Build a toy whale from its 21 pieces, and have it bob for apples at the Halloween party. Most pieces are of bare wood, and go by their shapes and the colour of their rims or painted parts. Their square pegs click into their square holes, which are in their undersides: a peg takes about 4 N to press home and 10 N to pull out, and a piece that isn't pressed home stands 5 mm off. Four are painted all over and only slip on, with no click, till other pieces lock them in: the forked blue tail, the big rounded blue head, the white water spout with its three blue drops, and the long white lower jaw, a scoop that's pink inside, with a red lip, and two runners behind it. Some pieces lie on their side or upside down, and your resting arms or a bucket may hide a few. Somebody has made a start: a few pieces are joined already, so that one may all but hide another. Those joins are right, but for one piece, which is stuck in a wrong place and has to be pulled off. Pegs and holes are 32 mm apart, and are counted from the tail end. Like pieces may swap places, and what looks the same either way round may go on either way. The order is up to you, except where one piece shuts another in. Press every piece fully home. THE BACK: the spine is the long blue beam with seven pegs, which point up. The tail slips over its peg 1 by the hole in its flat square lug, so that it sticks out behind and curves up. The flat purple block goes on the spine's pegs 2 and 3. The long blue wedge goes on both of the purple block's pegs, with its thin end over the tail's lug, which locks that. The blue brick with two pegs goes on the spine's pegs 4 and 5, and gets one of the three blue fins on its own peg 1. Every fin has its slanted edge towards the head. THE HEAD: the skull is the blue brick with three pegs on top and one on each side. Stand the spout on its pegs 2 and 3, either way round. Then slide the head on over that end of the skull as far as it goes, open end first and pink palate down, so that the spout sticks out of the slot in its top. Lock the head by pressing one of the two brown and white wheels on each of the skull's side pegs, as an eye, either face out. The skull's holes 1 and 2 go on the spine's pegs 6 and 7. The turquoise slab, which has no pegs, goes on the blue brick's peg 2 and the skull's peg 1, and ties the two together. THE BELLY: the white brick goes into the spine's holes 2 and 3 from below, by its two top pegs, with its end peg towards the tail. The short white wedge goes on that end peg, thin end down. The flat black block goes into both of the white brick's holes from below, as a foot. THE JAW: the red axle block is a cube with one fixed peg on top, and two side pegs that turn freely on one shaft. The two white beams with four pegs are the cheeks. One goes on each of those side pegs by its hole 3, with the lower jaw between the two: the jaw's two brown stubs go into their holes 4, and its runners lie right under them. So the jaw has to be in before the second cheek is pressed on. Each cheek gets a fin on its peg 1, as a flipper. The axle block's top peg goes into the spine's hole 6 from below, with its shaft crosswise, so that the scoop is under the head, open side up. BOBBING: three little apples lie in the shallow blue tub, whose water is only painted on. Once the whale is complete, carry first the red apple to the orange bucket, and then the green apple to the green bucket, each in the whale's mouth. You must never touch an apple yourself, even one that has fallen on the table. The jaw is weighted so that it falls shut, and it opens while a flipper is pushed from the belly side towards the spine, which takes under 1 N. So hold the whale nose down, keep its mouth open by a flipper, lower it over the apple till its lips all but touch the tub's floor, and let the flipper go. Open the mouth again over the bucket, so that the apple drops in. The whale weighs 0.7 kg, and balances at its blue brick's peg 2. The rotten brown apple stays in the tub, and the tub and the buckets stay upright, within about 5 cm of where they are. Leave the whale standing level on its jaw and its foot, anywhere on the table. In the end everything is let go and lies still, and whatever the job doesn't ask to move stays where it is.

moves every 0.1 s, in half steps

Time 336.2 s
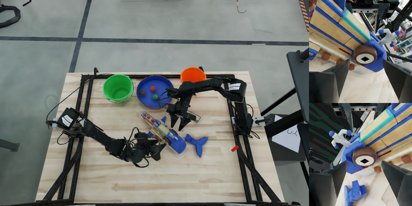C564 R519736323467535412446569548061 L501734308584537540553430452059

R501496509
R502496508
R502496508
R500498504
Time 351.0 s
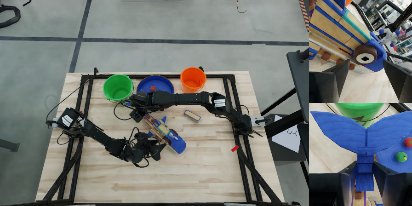C564 R474732356464586535567498574026 L501734308584537540553430452059

R494504501
R498496501
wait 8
R493504497
R486514492500500504490
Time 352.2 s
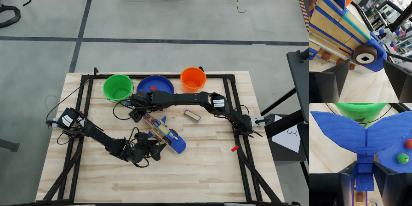C564 R473732356462586535567499574026 L501734308584537540553430452059

R484516493
R492512495
hold
hold
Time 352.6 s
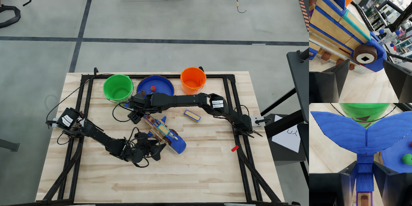C564 R472734355461585535567499575026 L501734308584537540553430452059

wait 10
R499502498
R500506500
R500506496
R502506496
R504504495
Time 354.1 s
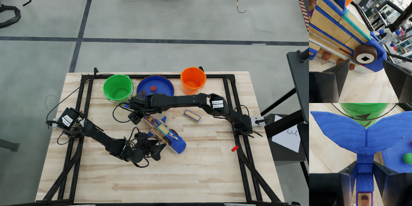C564 R472735355462585535567499575026 L501734308584537540553430452059

R505504497
R502506499
R498506501
R498506501
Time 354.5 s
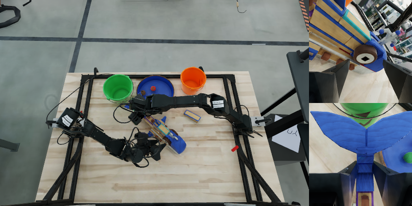C564 R472736355461585535567499574026 L501734308584537540553430452059

R498510501
R501512502
R501510502
R501510502
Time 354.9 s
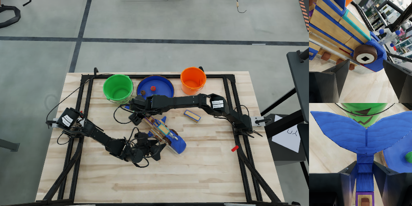C564 R472738355461585535567499574026 L501734308584537540553430452059

R499504498
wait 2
R501504502
R501504502
R500502500
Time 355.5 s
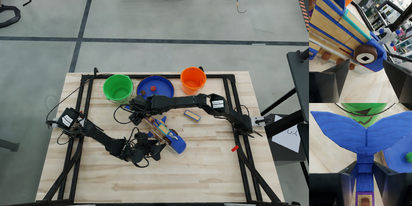C564 R472738355461585535567500574026 L501734308584537540553430452059

R498498501500500500521
R497492499501500502521
R502486496501500502517
R508476493
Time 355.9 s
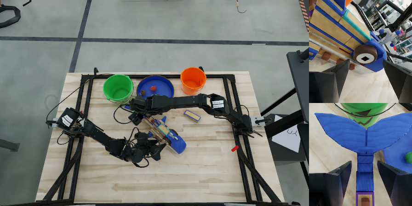C564 R472737354461585536567499575046 L501734308584537540553430452059

R509474492
R511476491
R511474491
R513474490
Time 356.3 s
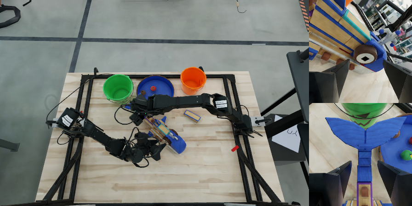C564 R474732352461585536567500575046 L501734308584537540553430452059

R525460492
R541448494
R547440493500500500505
R547440493500500500505
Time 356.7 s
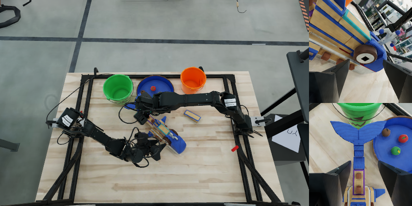C564 R482722351461585536567499575049 L501734308584537540553430452059

R530464496
R510488497
hold
hold
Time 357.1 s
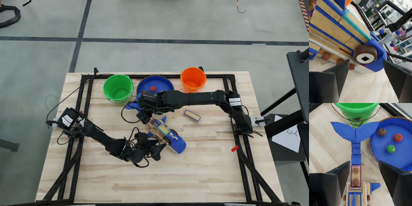C564 R484719350461585536567499575051 L501734308584537540553430452059

hold
R501496502
hold
R503498501
R515502502
R531504505498498497500
R546512507496498493500
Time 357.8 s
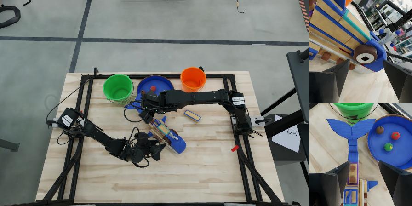C564 R488720351462586535567499575051 L501734308584537540553430452059

R560514506495496491500
R575518504495496491500
R586524504494494490500
R597530502493494488500
